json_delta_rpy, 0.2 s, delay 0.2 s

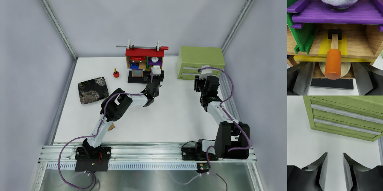R 399 -323 163, 94 2 -35, 8 -99 15, 31. L 496 -46 149, 100 0 8, 0 -100 0, 71. Camera -174 2 951, 51 1 -86, 1 -100 -1

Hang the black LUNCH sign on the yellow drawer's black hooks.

{"right": {"position": {"x": -15.0, "y": 17.9, "z": 0.2}, "rotation": {"roll": -5.1, "pitch": -2.4, "yaw": 5.7}, "grip": 0.33}, "left": {"position": {"x": -8.9, "y": -0.4, "z": -0.7}, "rotation": {"roll": -0.1, "pitch": -0.1, "yaw": 0.1}}}
